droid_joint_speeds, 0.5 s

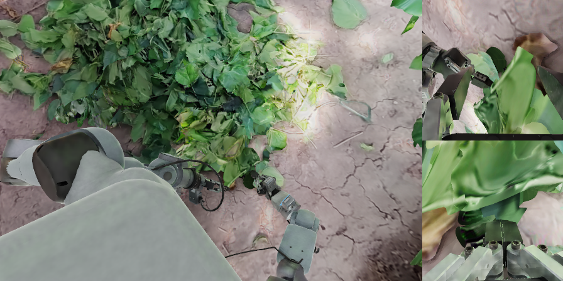R joints -39 82 -9 22 2 43 -61, 347 57 123, -4 93 -37, 100 4 0, 0. L joints 99 -58 -3 -108 102 -12 20, 211 67 192, 46 -45 -76, -34 71 -62, 68. Camera 123 20 1287, 15 19 -97, 79 -61 0

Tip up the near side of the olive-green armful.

[-0.05, -0.04, 0.04, 0.15, 0.34, 0.03, -0.26, 1.00, 0.00, 0.00, 0.00, 0.00, 0.00, 0.00, 0.00, 0.33]
